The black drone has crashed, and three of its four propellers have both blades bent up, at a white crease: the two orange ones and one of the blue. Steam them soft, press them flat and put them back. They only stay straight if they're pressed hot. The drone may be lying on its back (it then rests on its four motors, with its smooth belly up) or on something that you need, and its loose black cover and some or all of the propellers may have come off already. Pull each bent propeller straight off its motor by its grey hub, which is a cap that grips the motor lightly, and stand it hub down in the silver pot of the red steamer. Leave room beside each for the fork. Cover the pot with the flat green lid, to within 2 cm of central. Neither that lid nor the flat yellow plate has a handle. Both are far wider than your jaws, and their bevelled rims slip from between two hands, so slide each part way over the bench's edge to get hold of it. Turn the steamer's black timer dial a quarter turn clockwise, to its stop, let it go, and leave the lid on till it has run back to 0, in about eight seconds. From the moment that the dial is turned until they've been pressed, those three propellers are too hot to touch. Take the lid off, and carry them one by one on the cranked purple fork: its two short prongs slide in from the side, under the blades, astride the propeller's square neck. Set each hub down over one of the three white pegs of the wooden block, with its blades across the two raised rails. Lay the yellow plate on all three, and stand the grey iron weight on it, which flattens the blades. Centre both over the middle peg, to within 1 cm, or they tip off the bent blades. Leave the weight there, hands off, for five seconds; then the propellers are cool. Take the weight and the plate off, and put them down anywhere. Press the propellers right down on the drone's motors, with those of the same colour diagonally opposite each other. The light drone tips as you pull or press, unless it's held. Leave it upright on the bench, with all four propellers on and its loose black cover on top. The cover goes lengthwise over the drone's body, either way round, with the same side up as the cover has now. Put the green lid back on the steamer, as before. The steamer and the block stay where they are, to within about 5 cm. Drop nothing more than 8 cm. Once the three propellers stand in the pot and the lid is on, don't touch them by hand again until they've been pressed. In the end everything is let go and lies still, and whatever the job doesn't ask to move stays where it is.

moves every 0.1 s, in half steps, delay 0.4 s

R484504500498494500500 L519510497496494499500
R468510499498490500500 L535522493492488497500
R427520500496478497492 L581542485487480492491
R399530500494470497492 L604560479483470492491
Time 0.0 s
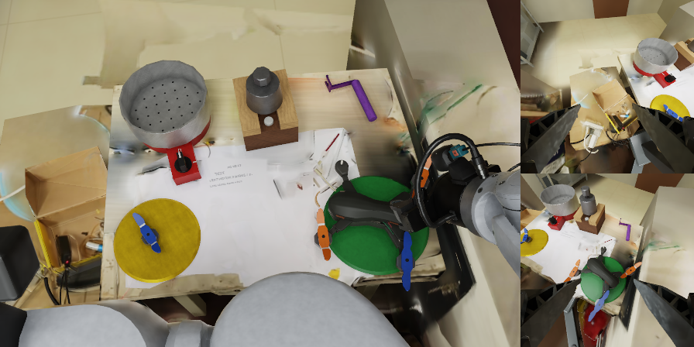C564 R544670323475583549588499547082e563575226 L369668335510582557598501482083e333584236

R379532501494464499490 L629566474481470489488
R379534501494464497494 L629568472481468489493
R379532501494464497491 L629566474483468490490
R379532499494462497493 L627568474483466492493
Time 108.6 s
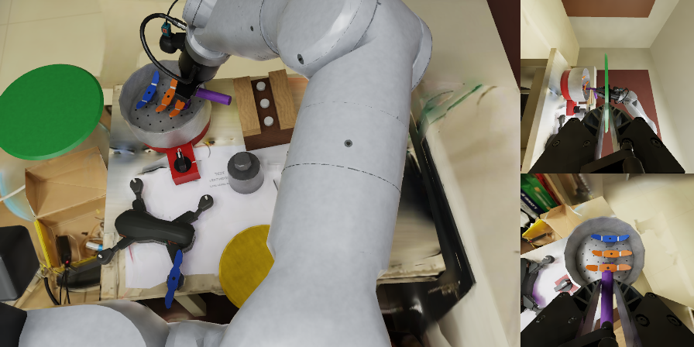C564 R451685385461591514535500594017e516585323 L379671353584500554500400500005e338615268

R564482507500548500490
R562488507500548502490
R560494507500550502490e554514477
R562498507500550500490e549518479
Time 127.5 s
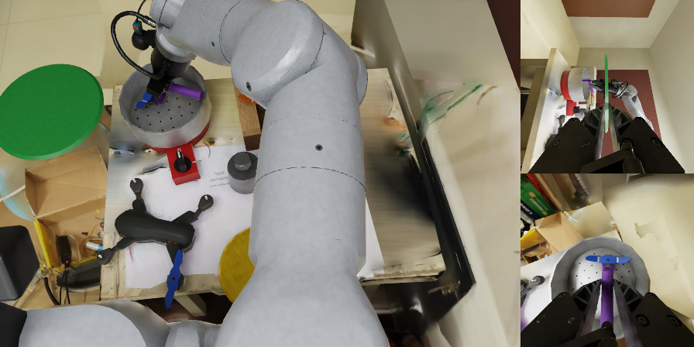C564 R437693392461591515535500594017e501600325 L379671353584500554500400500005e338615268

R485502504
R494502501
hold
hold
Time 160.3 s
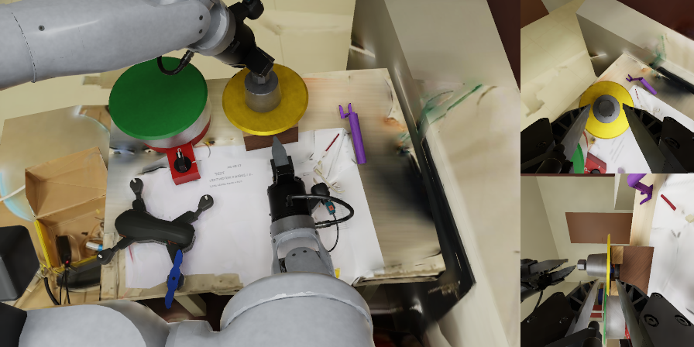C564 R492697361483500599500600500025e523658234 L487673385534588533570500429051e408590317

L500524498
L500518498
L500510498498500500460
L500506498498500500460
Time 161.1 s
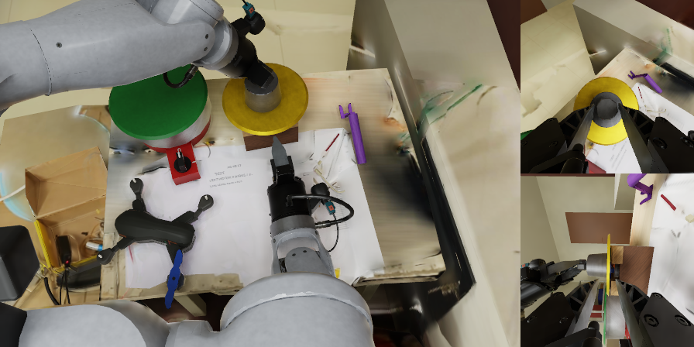C564 R492697361483500599500600500025e523658234 L487680385534588533570499429031e410594317

L498504500
L498504500
L498504500
L498504500
L498504500
L498504500
L498504500
L498504500
L498494500
L498486500
L496468497
L498450498
L490450482
L481456465505500497490
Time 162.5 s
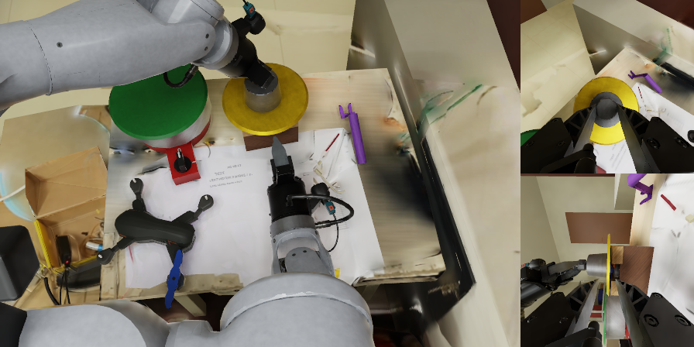C564 R492697361483500599500600500025e523658234 L486680385533589532570500429031e409593317

L468474443
L469478437
L467478437503500494490
L467478437503500494490
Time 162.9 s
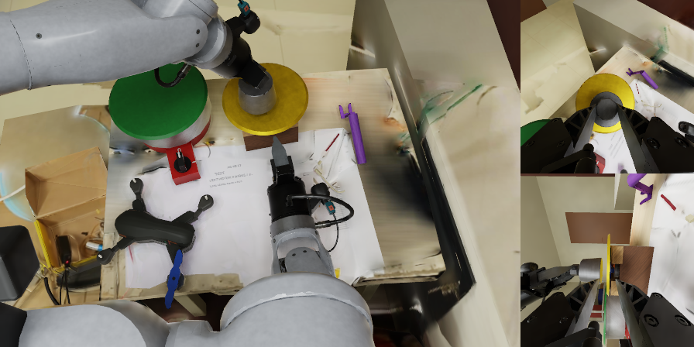C564 R492697361483500599500600500025e523658234 L482676379532590531570500429031e403589317

L468482441
L468486443
L479508465
L492528485
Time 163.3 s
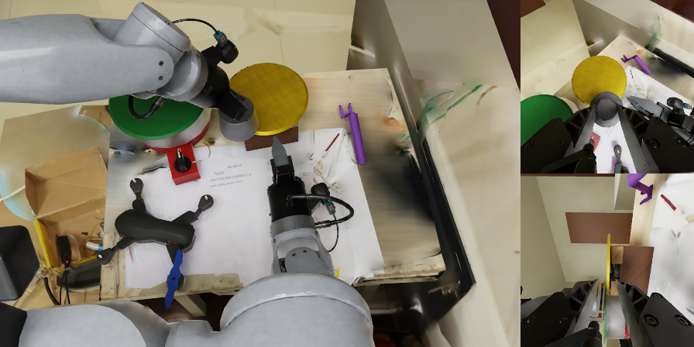C564 R492697361483500599500600500025e523658234 L473676362532589531570499428031e388585315

L502546502
L504556503
R500502502 L507554507e507550505
L509550507e508548503
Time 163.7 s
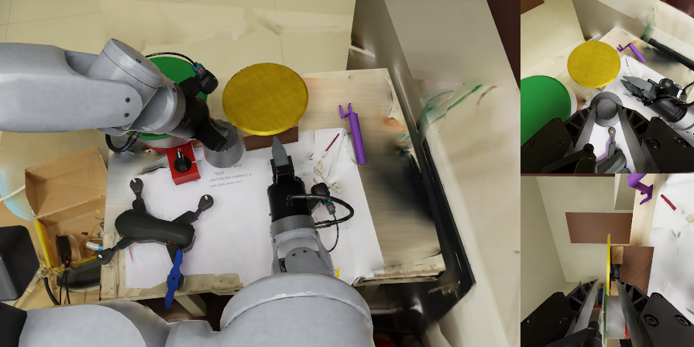C564 R492697361483500599500600500025e523658234 L469680355533589531570499428031e382586314

R498500514 L511544508
R496500526 L513540508
R495500532 L509534507
R496500530 L509530509
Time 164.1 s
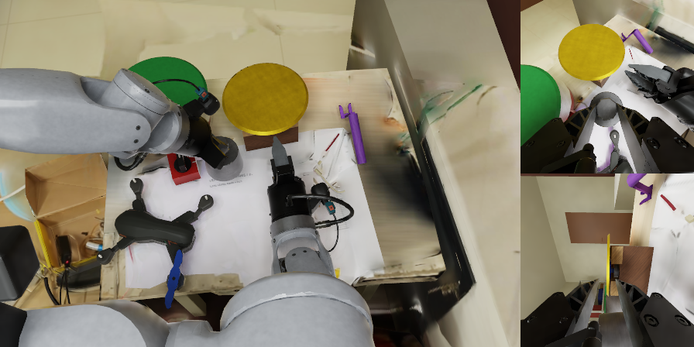C564 R492697361483500599500600500025e523658235 L468693354532589531570500428031e384594315

R495500521 L511514510
R496500516 L511502510
R497502508500498500474 L505498505502500498521
R499502504500498500475 L504498503502500498521
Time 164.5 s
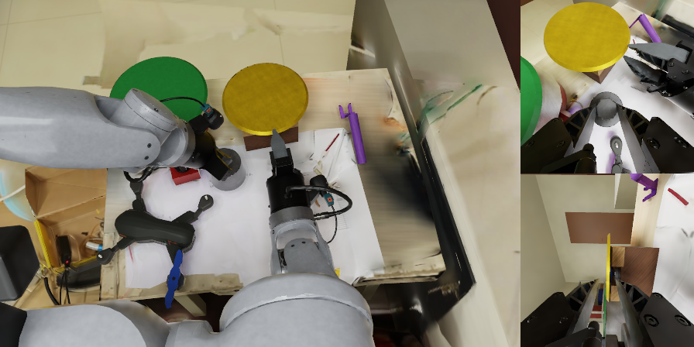C564 R491697366483500599500600500025e522659238 L468703354533589531570499428031e385599315

R502502500500500500487 L502498502500500500518
hold
hold
hold
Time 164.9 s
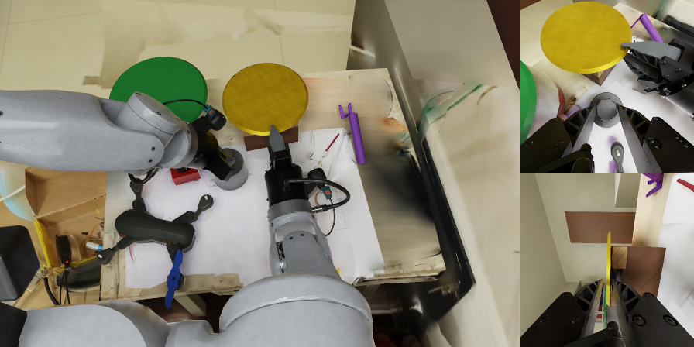C564 R491697368482500598500600500005e522660240 L470703356534588533570500429048e386601315

hold
hold
hold
hold
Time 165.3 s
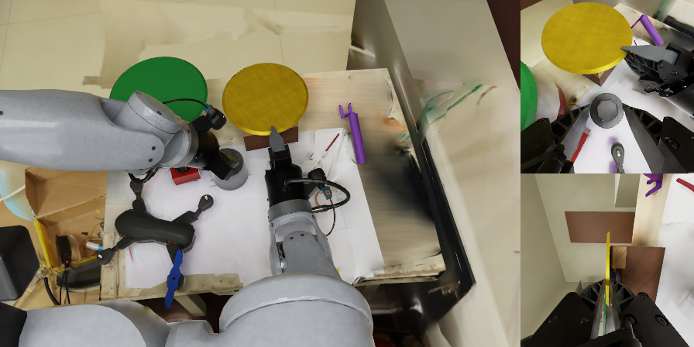C564 R491697368482500598500600500005e522660239 L470703356534589532570500429051e386600315

hold
R500494502 L500490500
R500490502 L500480500
R501470492 L495466495502506498500
R504452484 L485458490502512498500
R517450454502504500496 L458482466503536496507
R527456425502508500496 L433510444505556495507
R534470402500510500496 L413530433503560496509
R535474396500510500496 L418526436503560494506
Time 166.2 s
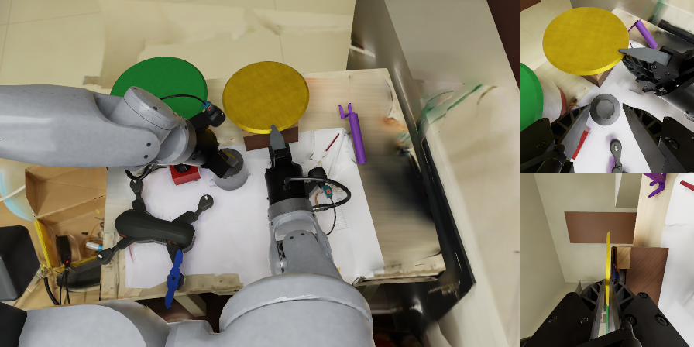C564 R491693367483501598500600499005e524658235 L469697354536588531567499426051e382597314

R535490398498508500496 L422524440503562494508e449490475
R535502400498508500496e489450420 L422526438501562494505e459496478
R536516400498510500496e480452428 L422526440501558494508
R536524400500512502496 L420528440501558494506
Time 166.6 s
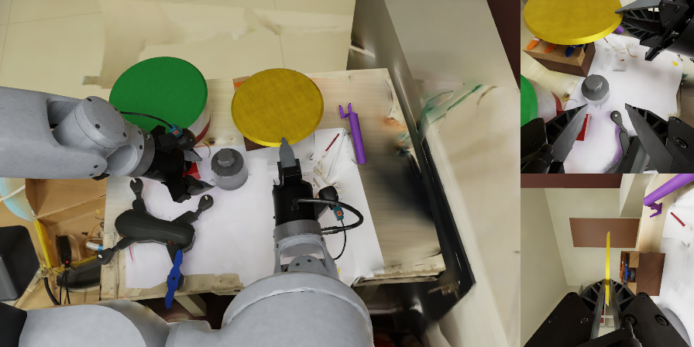C564 R498685351490499599500600501005e526651222 L457700342551585514528499404062e372592310

R534534402498510502496 L439520457499542496505
R534542404498510500496 L457516476498526500500
R534550406498510500496 L480508487500512500500
R533556410498510500496 L491506495
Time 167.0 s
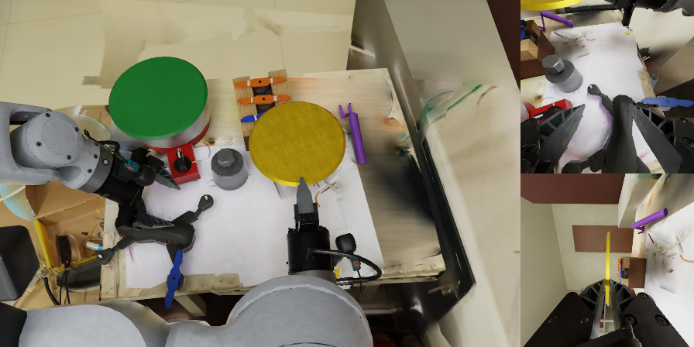C564 R505687332496499600500600501005e525642208 L443704328557581489481500402071e366591307

R530564415498508500496 L498502498
R528570419498508502496
R527570427498508502496 L499502496
R523566435500508500496
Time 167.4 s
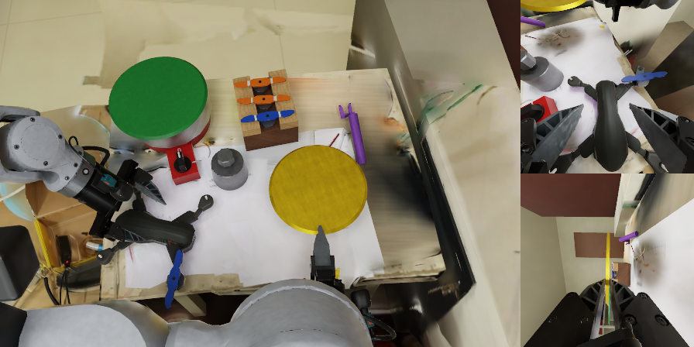C564 R512696313503499600501600501005e522637202 L438706325556581483471500404073e365591307

R514554456e470526514
R508542475e476524515
R503518492
hold
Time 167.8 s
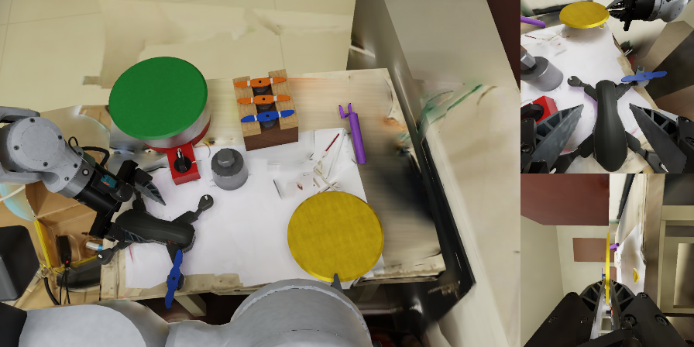C564 R518709298508500600501600500005e518639202 L438706325556581483470500404073e365591307

R497496504
R500496502
hold
hold
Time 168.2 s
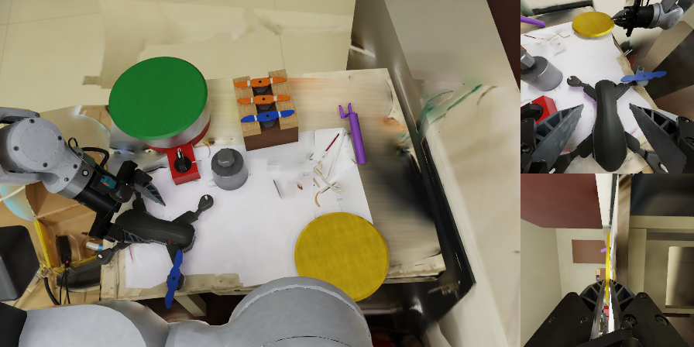C564 R519715294509500600501600499005e515642204 L438706325556581483470500404073e365591307

hold
hold
hold
hold
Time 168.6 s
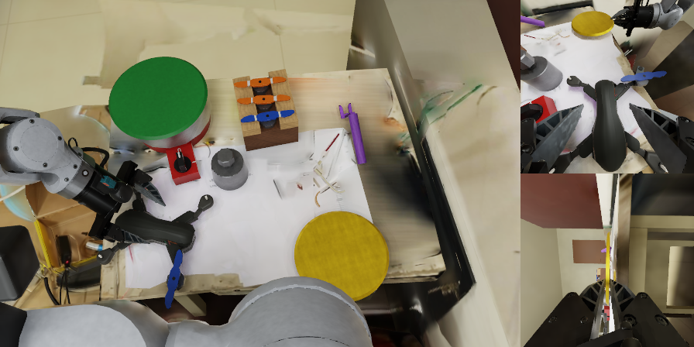C564 R519715295509500600500600500005e515643204 L437706325556581483470500404073e365591307

R500504500
R500508500
R500514500
R498518500
R498516500
R498512500
R498508500500500500522
R498504500500500500522
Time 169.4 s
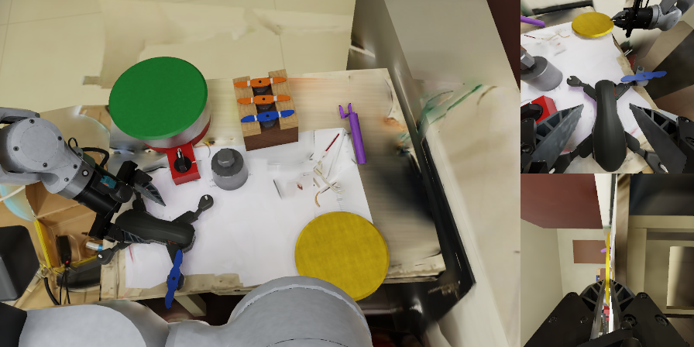C564 R519717295509500600500600500005e515644205 L437706325556581483470500404073e365591307

R498504500498500502516
R498506498
R499506496
R499508494
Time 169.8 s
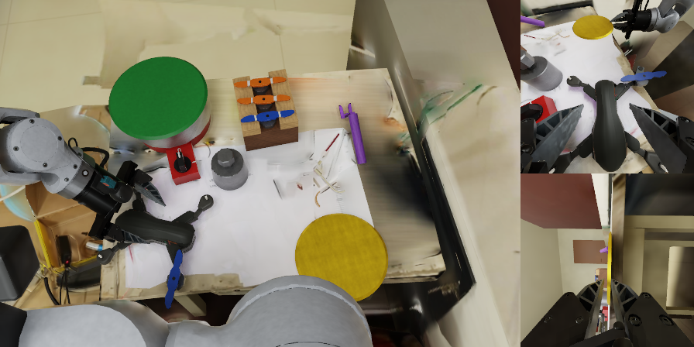C564 R519717295509498600501600501023e514645207 L437706325556581483470500404073e365591307

R501506496
R500504498
hold
hold
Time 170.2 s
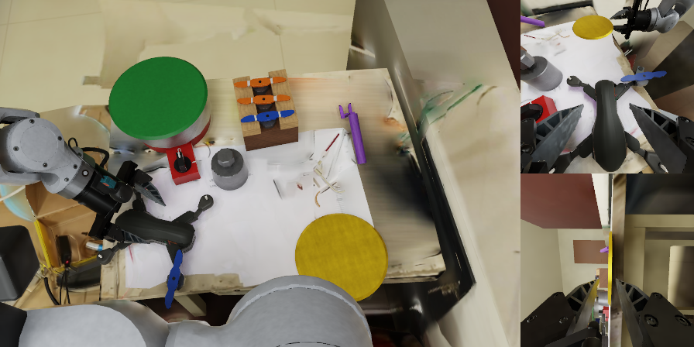C564 R518718295509499600500600501025e514645207 L437706325556581483470500404073e365591307

hold
R500500488
R497500475
R495488463
R494474457
R502450488495500489500
